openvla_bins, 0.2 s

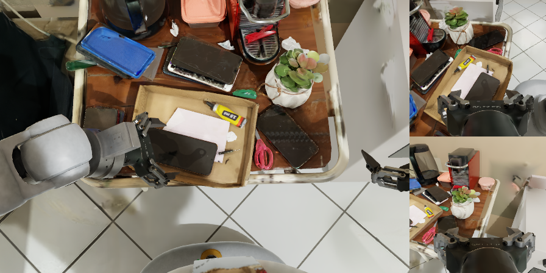R 344 8 869, -28 -56 78, 94 -34 10, 102. L -64 24 906, 51 0 86, 28 95 -16, 96. Camera 1002, 0 -28 -96

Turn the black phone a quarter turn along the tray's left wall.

128 128 128 128 128 128 255 146 131 142 117 113 184 241
